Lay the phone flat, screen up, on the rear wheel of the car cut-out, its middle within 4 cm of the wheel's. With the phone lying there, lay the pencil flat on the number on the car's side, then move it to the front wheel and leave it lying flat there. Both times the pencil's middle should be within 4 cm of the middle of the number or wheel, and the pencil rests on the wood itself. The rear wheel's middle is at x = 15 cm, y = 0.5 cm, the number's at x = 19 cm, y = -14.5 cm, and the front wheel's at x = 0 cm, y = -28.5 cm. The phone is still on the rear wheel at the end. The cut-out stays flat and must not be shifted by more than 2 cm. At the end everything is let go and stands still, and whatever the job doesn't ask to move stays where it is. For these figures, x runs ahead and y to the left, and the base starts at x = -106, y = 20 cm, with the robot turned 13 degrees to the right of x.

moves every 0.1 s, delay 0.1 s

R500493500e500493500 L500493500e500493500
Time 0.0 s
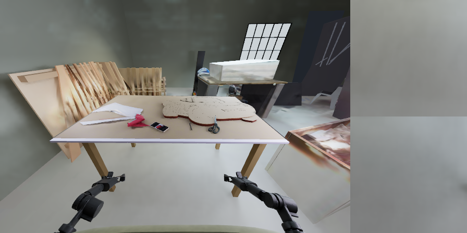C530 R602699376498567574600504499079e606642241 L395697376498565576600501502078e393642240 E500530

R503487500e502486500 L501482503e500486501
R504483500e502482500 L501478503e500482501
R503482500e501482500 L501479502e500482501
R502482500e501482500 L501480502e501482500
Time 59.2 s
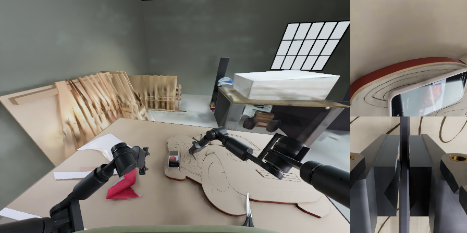C530 R535676409482588544594502534005e590587314 L456656372510586550500450587076e402622294 E500530

R529490469500502499495
R537498462500503499495
R539500459500505499495
R540502458500505499495
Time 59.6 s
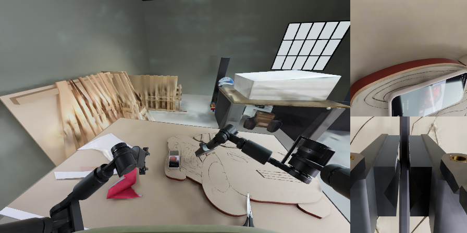C530 R546671396485588545595501530005e613591311 L456656372510586550500450587076e402622294 E500530

R538501459500504499495e546511479
R538501459500504499495e542510477
R537501459500505499495
R531504466500503499495
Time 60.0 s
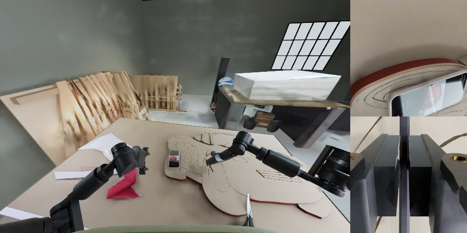C530 R562671379488588546597501523005e632594303 L456656372510586550500450587076e402622294 E500530

R526507472500502500495
R519512481
R512516487
R505512493
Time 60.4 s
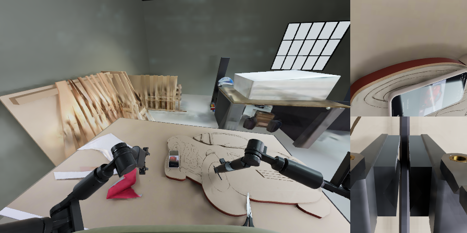C530 R571675368490588546598501520005e642595297 L456656372510586550500450587076e402622294 E500530

R502507498
R500505500
R500504500
R500502501
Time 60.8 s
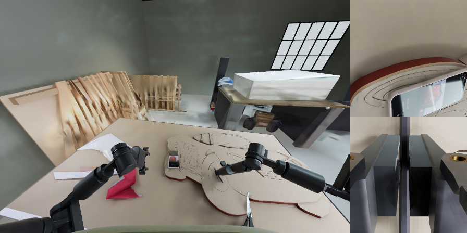C530 R572678367490588546598501520005e643596295 L456656372510586550500450587076e402622294 E500530

R499501500
hold
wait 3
R500499500500500500517
R500499500500500500517
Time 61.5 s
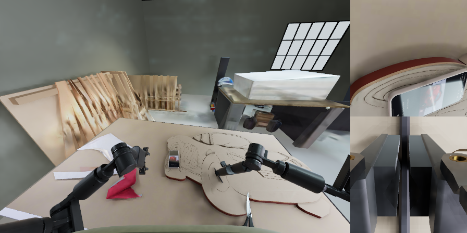C530 R572679367490588546598500520006e643597295 L456656372510586550500450587076e402622294 E500530

R500492501500500500528
R500484501500500500517
R501471497500500500535
R501460495500500500528
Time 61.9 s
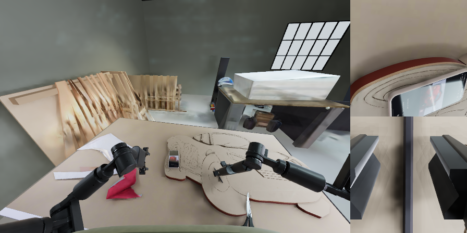C530 R572675366490589545598500520036e644595295 L456656372510586550500450587076e402622294 E500530

R502454491500500500537
R504452486500500500521
R505460484500500499513
R504469484
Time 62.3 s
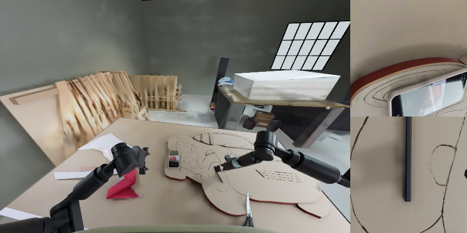C530 R573657361490589545598500520075e647587297 L456656372510586550500450587076e402622294 E500530

R502484491
R501495498
hold
hold
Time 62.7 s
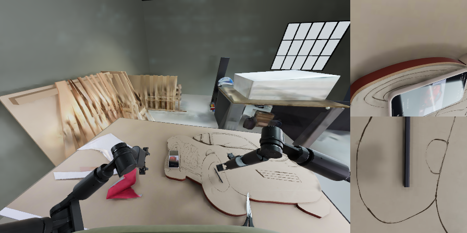C530 R574651358491589545598500521076e648583298 L456656372510586550500450587076e402622294 E500530

hold
hold
hold
hold
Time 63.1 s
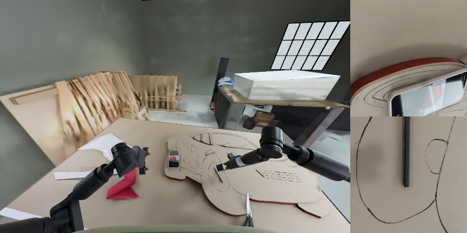C530 R574651358491589545598500521076e648583298 L456656372510586550500450587076e402622294 E500530

hold
hold
hold
hold
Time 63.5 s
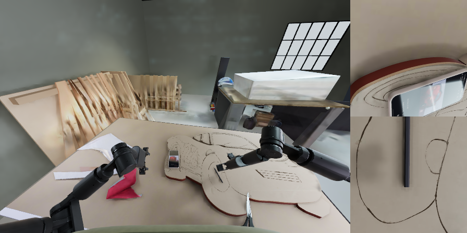C530 R574651358491589545598500521076e648583298 L456656372510586550500450587076e402622294 E500530

hold
hold
hold
hold
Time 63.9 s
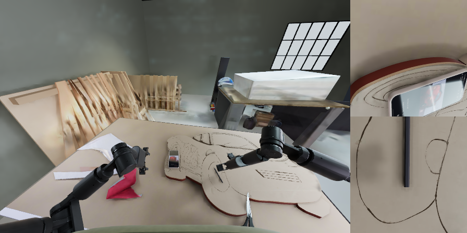C530 R574651358491589545598500521076e648583298 L456656372510586550500450587076e402622294 E500530

done
